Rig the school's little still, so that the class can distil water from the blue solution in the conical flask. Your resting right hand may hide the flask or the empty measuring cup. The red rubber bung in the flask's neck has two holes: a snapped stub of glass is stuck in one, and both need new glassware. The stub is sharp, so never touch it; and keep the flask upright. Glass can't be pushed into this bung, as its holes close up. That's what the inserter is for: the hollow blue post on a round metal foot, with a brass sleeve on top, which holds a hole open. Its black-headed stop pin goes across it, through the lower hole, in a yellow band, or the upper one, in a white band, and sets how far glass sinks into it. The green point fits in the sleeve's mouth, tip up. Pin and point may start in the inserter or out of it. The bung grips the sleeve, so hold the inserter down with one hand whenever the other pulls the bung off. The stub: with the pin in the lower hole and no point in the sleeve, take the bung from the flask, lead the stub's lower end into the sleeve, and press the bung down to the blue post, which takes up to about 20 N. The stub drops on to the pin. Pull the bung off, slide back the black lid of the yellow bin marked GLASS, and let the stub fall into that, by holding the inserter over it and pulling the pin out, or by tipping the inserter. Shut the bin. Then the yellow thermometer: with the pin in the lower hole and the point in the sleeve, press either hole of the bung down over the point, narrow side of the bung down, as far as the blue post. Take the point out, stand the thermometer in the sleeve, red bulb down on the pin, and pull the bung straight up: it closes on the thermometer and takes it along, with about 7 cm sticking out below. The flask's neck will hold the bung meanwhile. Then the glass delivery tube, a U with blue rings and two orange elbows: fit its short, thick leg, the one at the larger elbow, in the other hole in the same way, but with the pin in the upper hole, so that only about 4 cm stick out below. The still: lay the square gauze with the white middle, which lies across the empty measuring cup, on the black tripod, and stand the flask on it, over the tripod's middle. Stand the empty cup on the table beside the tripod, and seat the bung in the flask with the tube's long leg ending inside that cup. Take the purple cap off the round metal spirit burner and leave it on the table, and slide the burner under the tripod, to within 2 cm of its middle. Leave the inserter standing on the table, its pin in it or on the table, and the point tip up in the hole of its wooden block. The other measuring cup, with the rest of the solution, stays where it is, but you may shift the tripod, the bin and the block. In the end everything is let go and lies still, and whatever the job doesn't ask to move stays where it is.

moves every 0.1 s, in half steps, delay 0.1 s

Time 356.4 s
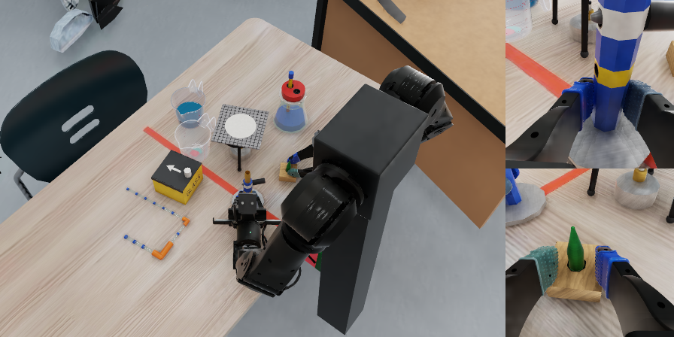C556 R523794452406534500500500600029e596727442 L498793433500520598600500500022e507739356

R492508496 L494514492493498501490
R497506497 L492514491493498501490
R502504496 L492514491493498501490
R502504496 L494514492493498501490
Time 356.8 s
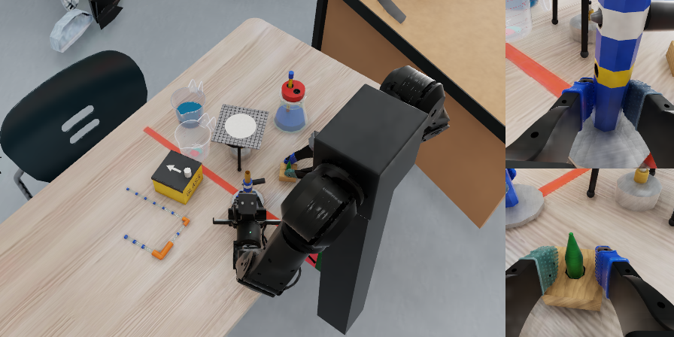C556 R522795452406534500500500600029e595728441 L498793433500520598600500500022e507739356

R503504497 L494514492493498501490
R503504497 L494514492493498501490
R502504496 L494514492493498501490
R502504496 L494514492493498501490
R503504497 L494514492493498501490
R503504497 L494514492493498501490
R502504496 L494514492493498501490
R500504497 L494514492493498501490
R500504497 L494514492493498501490
R503504497 L494514492493498501490
R503504497 L494514492493498501490
R502504496 L494514492493498501490
R503502497 L494514492493498501490
R503502497 L494514492493498501490
R503504497 L494514492493498501490
R503504497 L494514492493498501490
R503502497 L494514492493498501490
R503502497 L494514492493498501490
R503504497 L494514492493498501490
R502504496 L494514492493498501490
R503504497 L494514492493498501490
R503504497 L494514492493498501490
R502502496500500500470 L494514492493498501490
R502502496500500500470 L492514491493498501490
R502504496500500500484 L494514492493498501490
R503504497499500498489 L494514492493498501490
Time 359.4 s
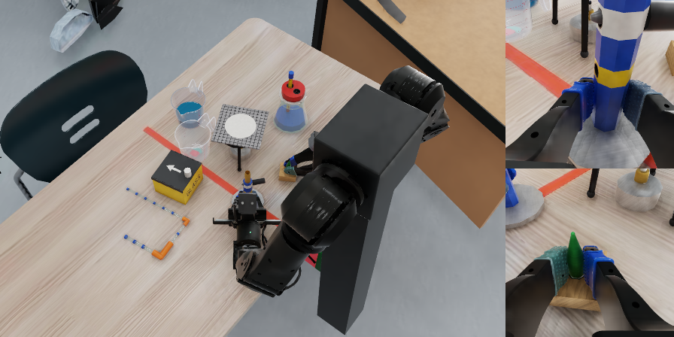C556 R522795452406533500500500600011e595728441 L498793433500520598600500500022e507739356

R503504497500498497489 L494514492493498501490
R503504497500498497489 L495514491493498501490
R503504497 L494514492493498501490
R503504497 L494514492493498501490
R506494501 L494514492493498501490
R507484502 L495514491493498501490
R507470502 L494514492493498501490
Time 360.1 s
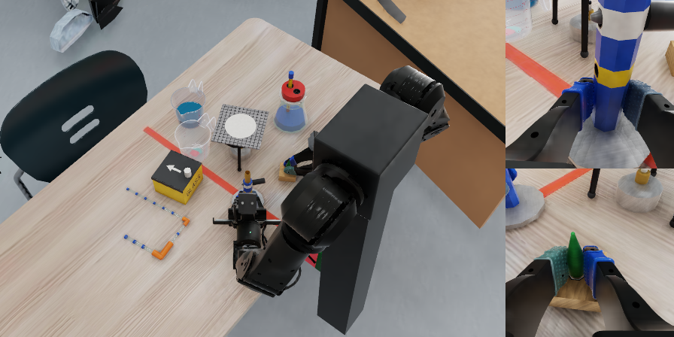C556 R521793452406534499499500600012e596727442 L498793433500520598600500500022e507739356

R507464499 L494514492493498501490
R499448496 L494514492493498501490
R492436491500500503490 L494514492493498501490
R468424470499496511490 L494514492493498501490
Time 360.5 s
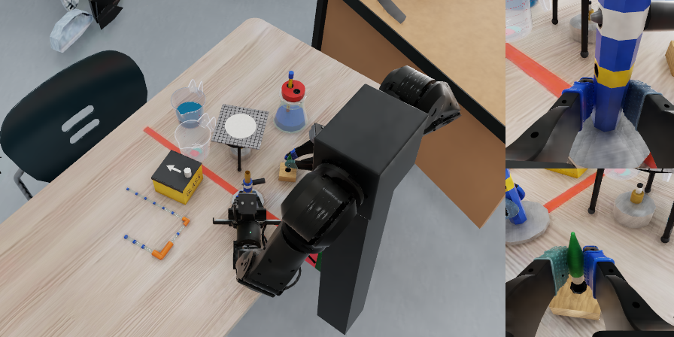C556 R521784451406534499499500600012e601722445 L498793433500520598600500500022e507739356

R451422455500494516490 L494514492493498501490
R440420448498494520490 L494514492493498501490
R442422447499494518490 L494514492493498501490
R441422450499494518490 L494514492493498501490
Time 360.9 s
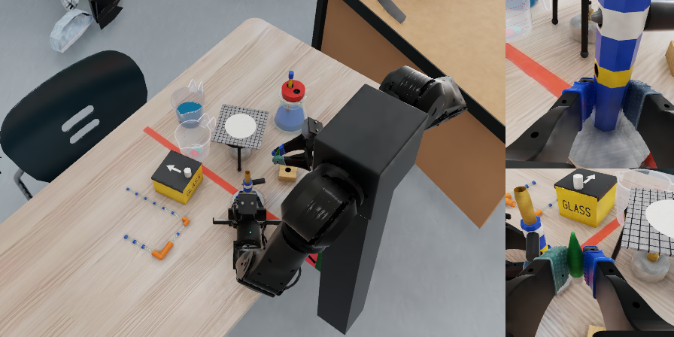C556 R511769442403524495495500600012e602720445 L498793433500520598600500500022e507739356

R436418446498494520490 L494514492493498501490
R437420451499496518490 L494514492493498501490
R441424450498494520490 L494514492493498501490
R465462466499498511490 L494514492493498501490
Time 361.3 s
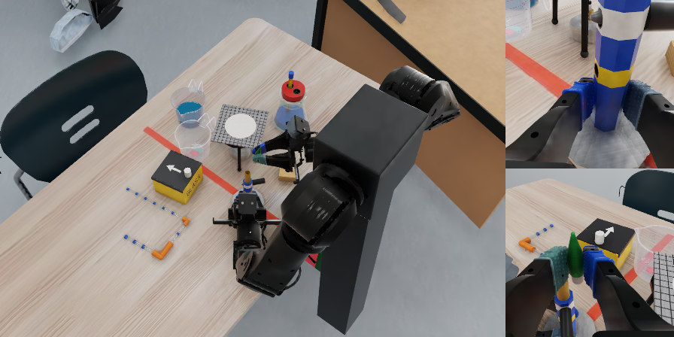C556 R498753433401510492492499600012e599723444 L498793433500520598600500500022e507739356

R490500485500504503490 L495514491493498501490
R502518493499506498490e501514479 L494514492493498501490
R503520495499506498490 L492514491493498501490
R503518497500506500490 L494514492493498501490
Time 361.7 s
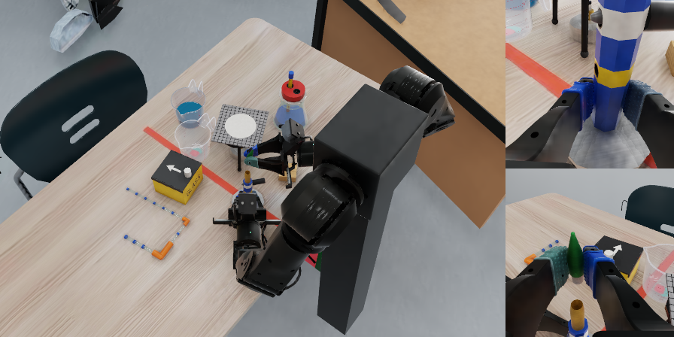C556 R496754430401509494494500600012e598726442 L498793433500520598600500500022e507739356

R502516499501506502490 L494514492493498501490
R502514499 L494514492493498501490
R503508497 L494514492493498501490
R504504499 L494514492493498501490
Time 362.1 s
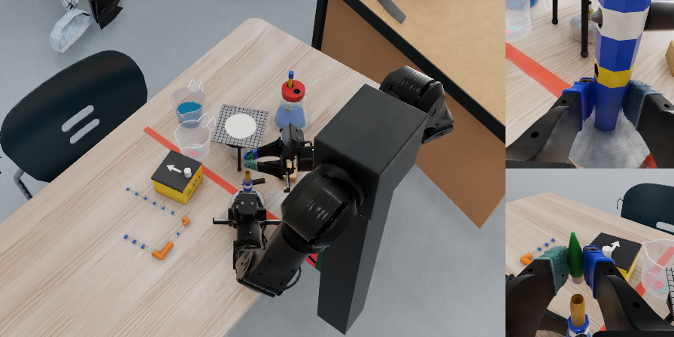C556 R496756431400508497497499600012e597728440 L498793433500520598600500500022e507739356

R503502497 L494514492493498501490
R503502497 L492514491493498501490
R503502497 L495514491493498501490
R504504499 L495514491493498501490
R504504499 L494514492493498501490
R503504497 L494514492493498501490
R503504497 L494514492493498501490
R503504497 L492514491493498501490
R502504499 L494514492493498501490
R502502499 L494514492493498501490
L495514491493498501490
L492514491493498501490
L492514491493498501490
R503502500 L494514492493498501490
L492514491493498501490
L492514491493498501490
L494514492493498501490
L494514492493498501490
R500512500499504498490 L494514492493498501490
R497522500499508498490 L494514492493498501490
R497522500500508500490 L494514492493498501490
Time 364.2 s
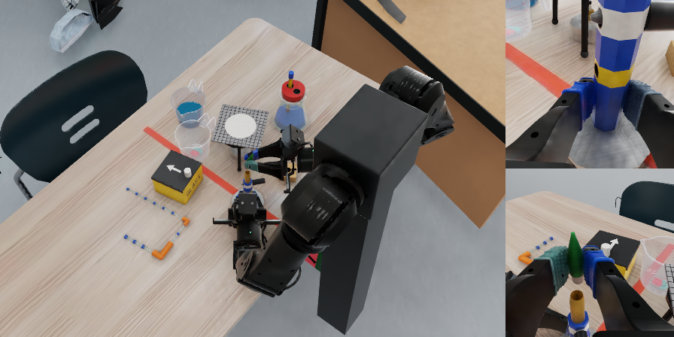C556 R496758431400508500500499600012e597728439 L498793433500520598600500500022e507739356

R499518496 L494514492493498501490
R502516496500504500490 L495514491493498501490
R502512496 L495514491493498501490
R503512495498504501490 L492514491493498501490
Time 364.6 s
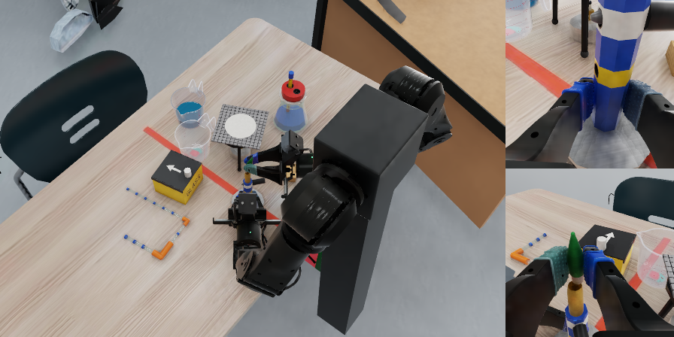C556 R496760431400507503503499600012e596730437 L498793433500520598600500500022e507739356

R508516494 L495514491493498501490
R511518494 L494514492493498501490
R513518497 L494514492493498501490
R513518497499500493490 L494514492493498501490
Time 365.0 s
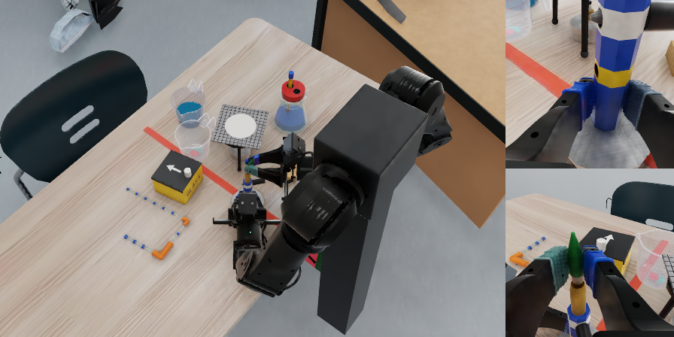C556 R497760430400505505505499600012e596730435 L498793433500520598600500500022e507739356

R513518500499500493490 L494514489493498501490
R503512500499500483490 L494514492493498501490
R497512503497500474490 L494514492493498501490
R493510503497498474490 L492514491493498501490
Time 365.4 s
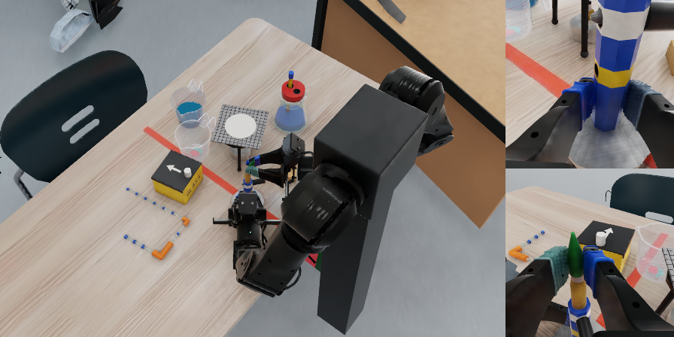C556 R497762430401514505505500600012e596730436 L498794433500520598600500500022e507739356

R493510503499498473490 L494514492493498501490
R491510502500500472490 L492514491493498501490
R493508501500500477490 L492514491493498501490
R496504501500498490490 L494514492493498501490
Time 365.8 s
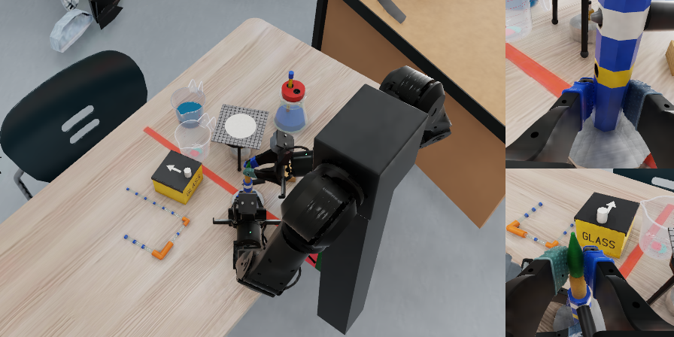C556 R496765431406533505505500600012e596729438 L498794433500520598600500500022e507739356

R496504501 L492514491493498501490
R498504501 L492514491493498501490
L494514492493498501490
L495514491493498501490
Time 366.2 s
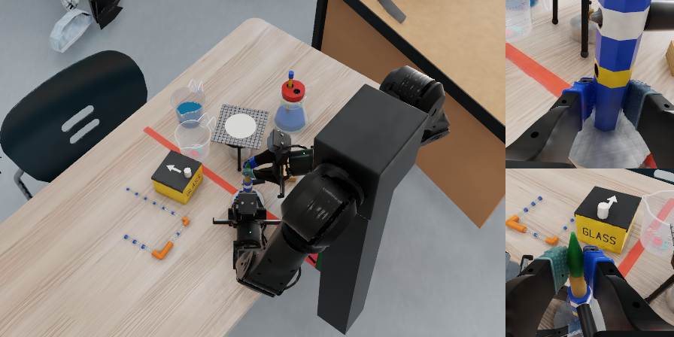C556 R496765431406533504504500600012e595729439 L498794433500520598600500500022e507739356

L495514491493498501490
L492514491493498501490
L495514491493498501490
L495514491493498501490
L495514491494498502490
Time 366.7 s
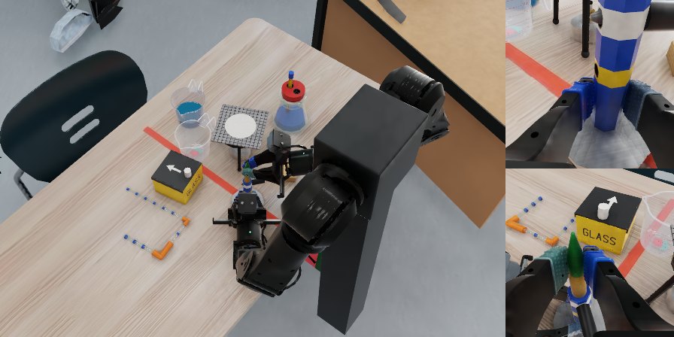C556 R495765431406533504504500600012e595729439 L498793434500520598600499500022e507739356

R500502500500500500520 L495514491494498502520
R500500500500502500520 L495514491493498501520
R500500500500502500515 L497510493496498501516
L498492501
R528488509 L498490504
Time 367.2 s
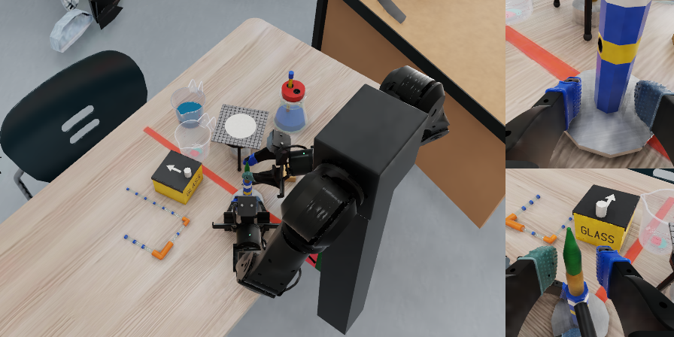C556 R495765431406534504505500600030e596728440 L497797432499525597600500501041e507739355

R554482518 L498490504
R559480522500502500500 L498490504
R544482539501504502500 L498490504
R535482556501506502500 L498490504
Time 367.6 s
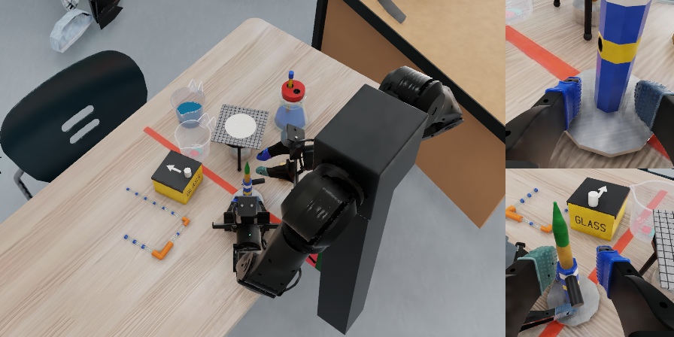C556 R505763436406534505505501600030e602722443 L497797432499525597600500501041e507739355

R534484568503508500500 L498492504
R521486542 L498492504
R523488541501504502500 L499484508506500501500
R529490551498506501500 L500478513510502500500
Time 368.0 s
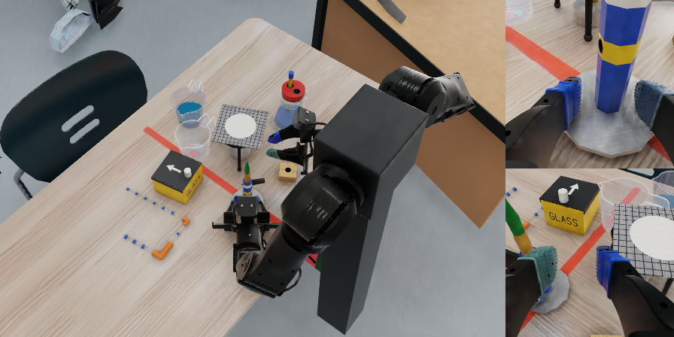C556 R510761446406534508509501600030e606715446 L498796432499524597600500501041e507739355

R537490568503506500500 L500478513510502500500
R522494544 L499488508
R522498544502504499500 L499492506
R529498551498506501500 L501494504
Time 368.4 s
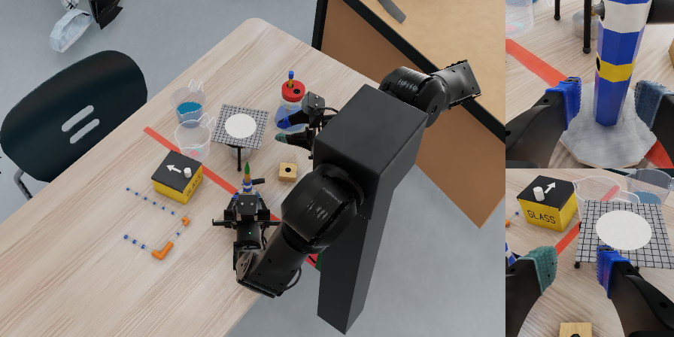C556 R515760456406534511512501599030e608709449 L498794433499521598600500501041e507739355

R538500569503508500500 L501494504
R525502544 L501494504
R524506542502504499500 L497488487500504503500
R527508553500504500500 L492482465498506507500
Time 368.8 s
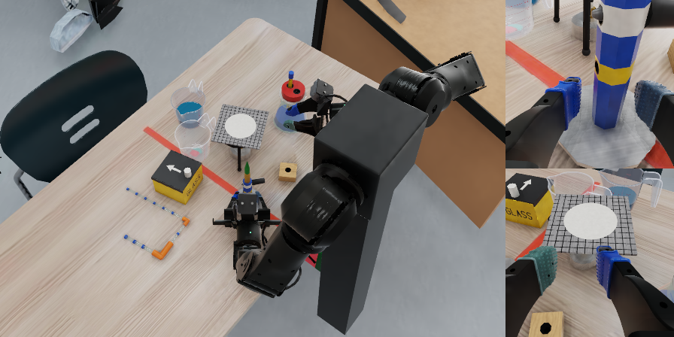C556 R521761466407533515516502599030e609705450 L498792434500519598600500500041e506739353

R535510569503508497500 L486484447495506509500
R522504544 L493496459495504507500
R518504545504504502500 L488500476493510511500
R524508555503504503500 L485498484491514515500
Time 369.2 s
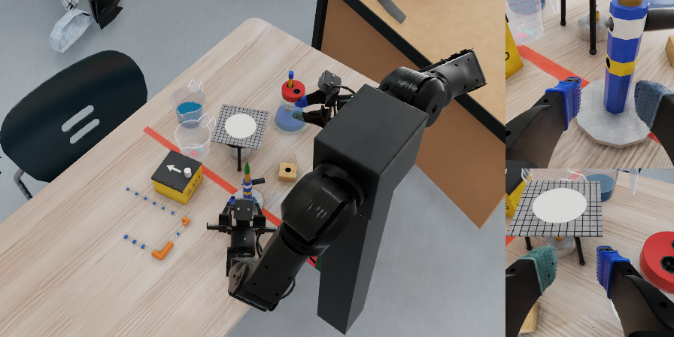C556 R527764476408535518519501598030e609704451 L496790426503522597600506495041e503736347

R531516570503508500500 L475496485490516519500e481486487
R518508545 L480496491493510513500
R517508543501504502500 L478496492494508512500
R522510552500504503500 L480498491491514515500
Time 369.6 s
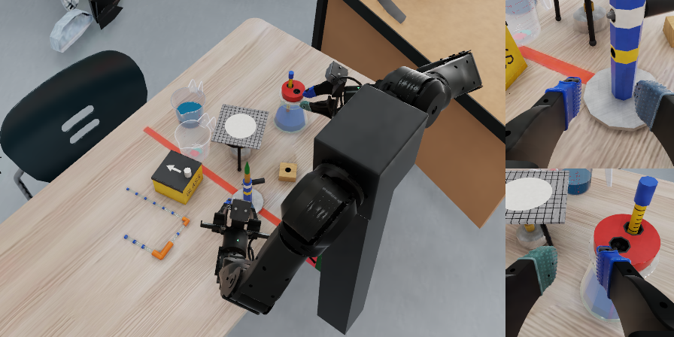C556 R532767487409535521523501597030e607706451 L493790424509528595598515486041e500734345

R531516567501508502500 L470496488490516519500
R520510543501506502500 L480496491493510513500
R505504516 L477498488491514518500
R496498498 L472498484486522524500
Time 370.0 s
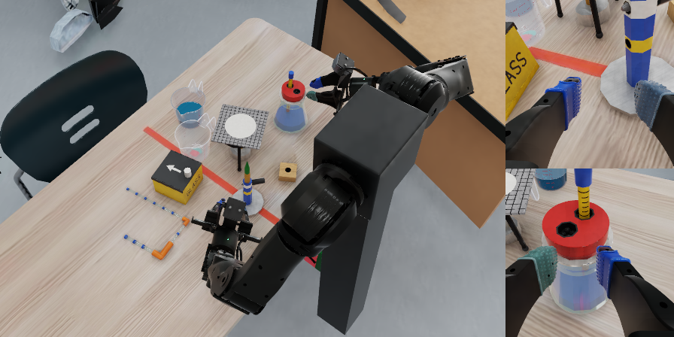C556 R537769496410535525527500596030e606709451 L489790422515535592594524476041e496731344

R495498497 L456496481484524528500
R495498497 L454494481486524530500
R495498497 L456496481484524531500
R496498498 L456496481484524531500e482482497
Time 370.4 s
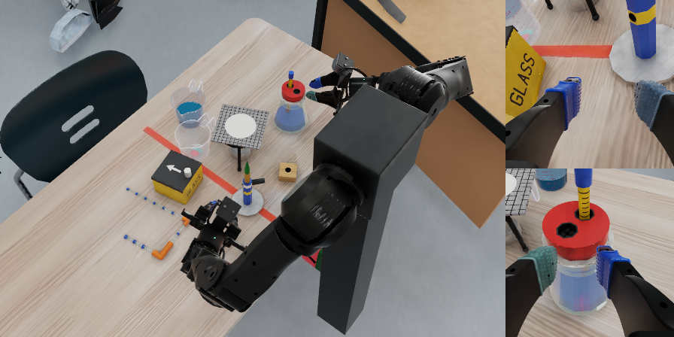C556 R537769496410535525527500596030e605709451 L482790419522549585582538457041e491726344

R495498497 L456494481484524531500e484484500
R495496497 L456490484487522529500
R495496497 L455490482486524530500
R496498495 L455492482483524529500
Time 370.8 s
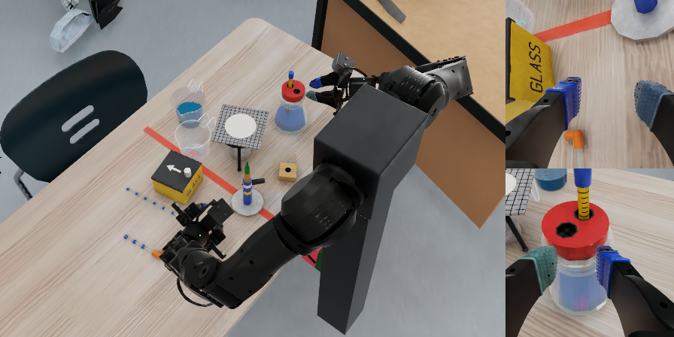C556 R537769496410535525527500596030e605710451 L475789415525563574563548439041e487723345

R497498497 L456494481484524528500
R497498497 L455494482486524530500e489488506
R495498497 L455494480484524531500e491492505
R496498495 L456492484486520527500
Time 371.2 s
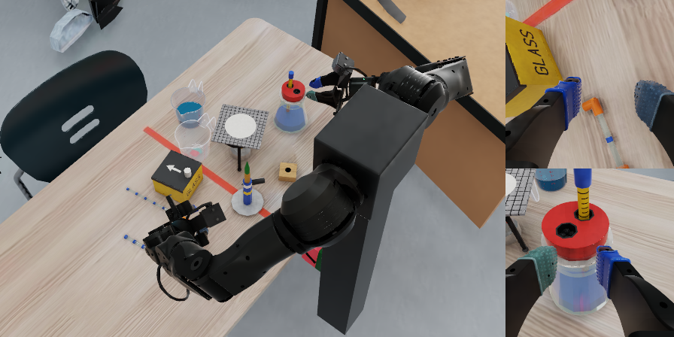C556 R537769496410535525527500596030e605710451 L468790410523576561540550423041e483719346

R495498497 L457492486486522527500
R495498497 L456492484486524530500
R496498495 L456494481484524528500
R496498495 L456492481484524528500
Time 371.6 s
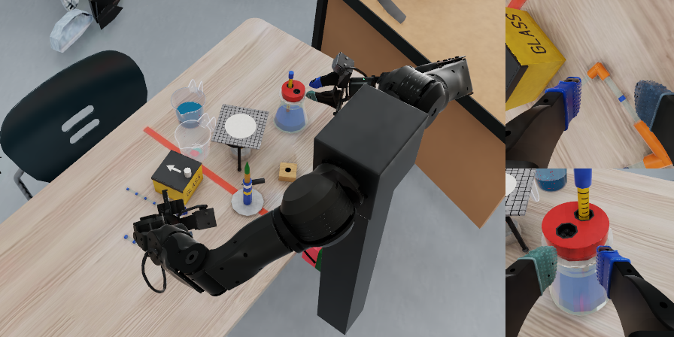C556 R537769496410535525527500596030e605710451 L460789407517586549517546413041e481717348

R496498495 L456492481486524530500e498496504
R496498495 L459492484486524530500e500502503
R496498495 L464492488489522527500
R497498497 L467496485486524527500
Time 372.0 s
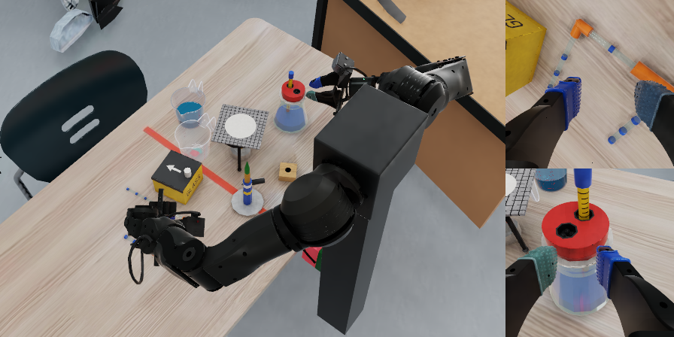C556 R537769496410535525527500596030e605710451 L452788402505593537493537407041e480715349

R497498497 L461492487486526527500
R497498497 L459492484484526528500
R497498497 L460492486486522527500
L468494490489518522500
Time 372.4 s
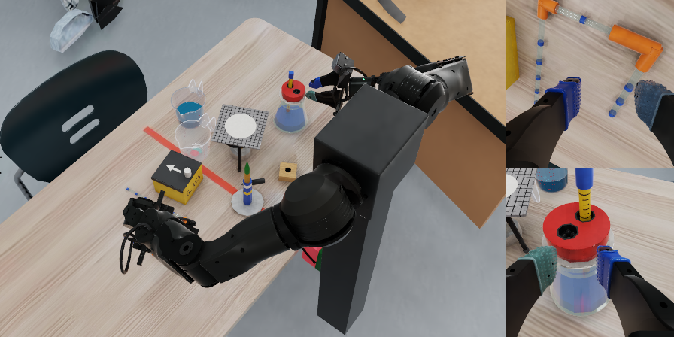C556 R537769496410534525527500596030e605710451 L445788399493596526471523407041e479713350

L477494493491516518500
L486496496496510511500
L492504499498506507500
L491510495497504505500
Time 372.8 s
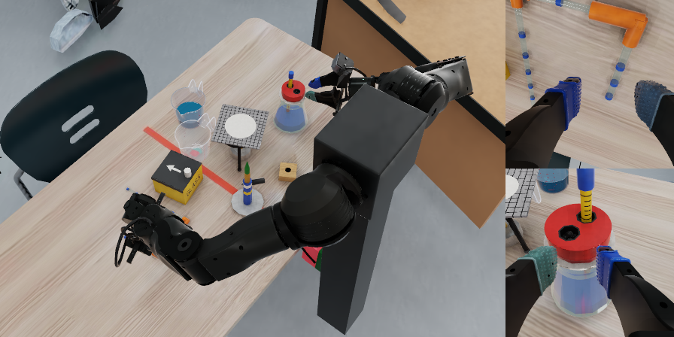C556 R536769496409534525527500596030e605710451 L442787398487596524462517409041e478712351

L491514495495506507500
L494514499497506505500
L496514501497506505500
L496512501498504504500
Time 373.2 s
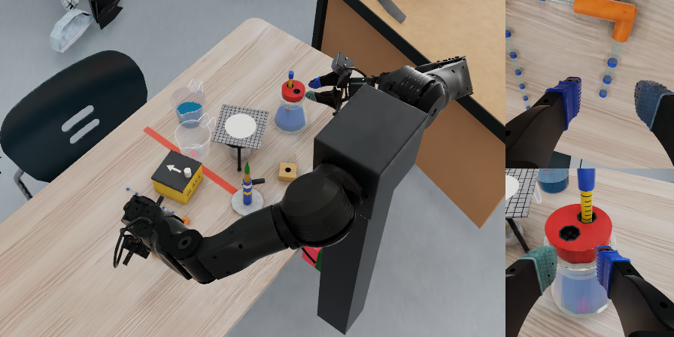C556 R536769496409534525527500596030e605710451 L439789397483596522459513410041e478712351

L501508502
L503504500
L503504500
L503504500
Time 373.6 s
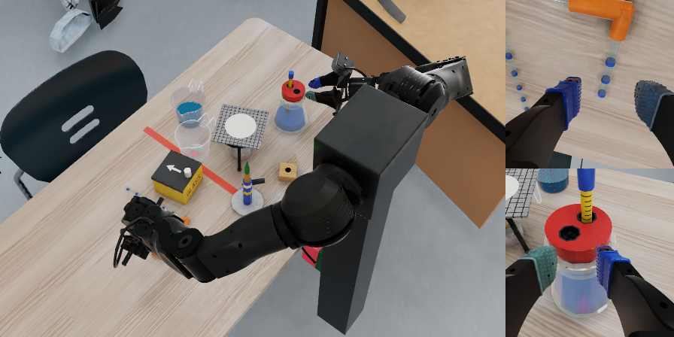C556 R536769496409534525527500596030e605710451 L439790397482596522459513410041e478713352

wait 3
R500502500500500500540
R498502501500500500540
R498502501500500500532
R497500500500500500514
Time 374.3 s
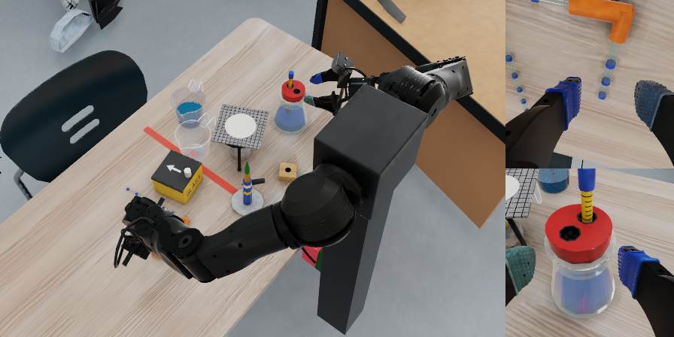C556 R536769496409534525526500596072e605710451 L439790397483596522458513410041e478713352

R483508504500500500505
R469512510
R465512511
R474512509
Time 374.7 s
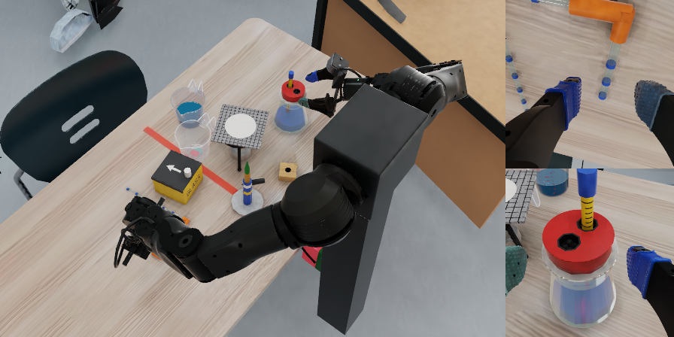C556 R532770497409533525527500596077e603713451 L439790397483596522458513410041e478713352

R486510501
R487510500
R487510503
R484508503
